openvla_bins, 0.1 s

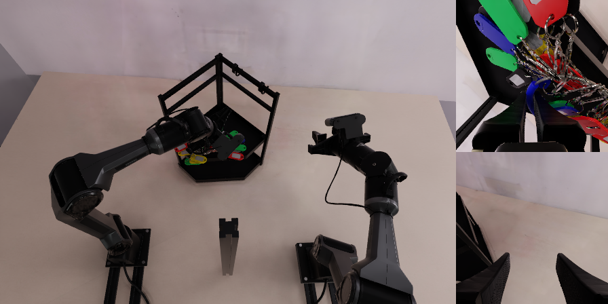R 272 -52 777, -20 -42 89, 97 -19 13, 53. L -45 -57 835, 9 1 100, -69 73 6, 8. Camera 911, 1 -50 -87

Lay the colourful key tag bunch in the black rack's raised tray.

128 128 128 128 128 128 137 129 126 131 130 128 132 0
